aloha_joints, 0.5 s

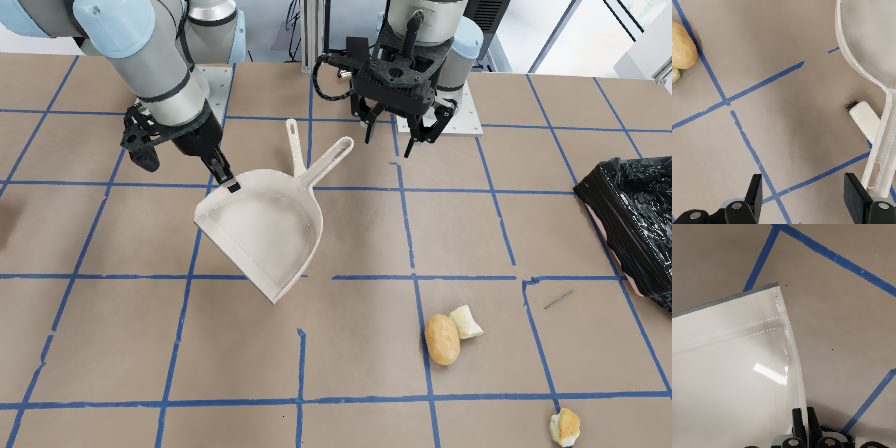R joints 96 -92 116 -118 -78 66, 443 -137 185, 4 22 -97, -87 -48 -15, 5. L joints -104 -89 -92 -86 90 11, 459 127 324, 3 -1 -100, -43 -90 -1, 60. Camera 818 18 705, -49 6 -87, 2 100 6
[-1.809, -1.561, -1.608, -1.509, 1.566, 0.198, 0.68, 1.671, -1.604, 2.024, -2.061, -1.353, 1.154, 0.06]

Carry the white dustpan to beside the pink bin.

[-1.973, -1.591, -1.651, -1.411, 1.549, 0.368, 0.68, 1.712, -1.590, 2.011, -2.080, -1.358, 1.187, 0.00]
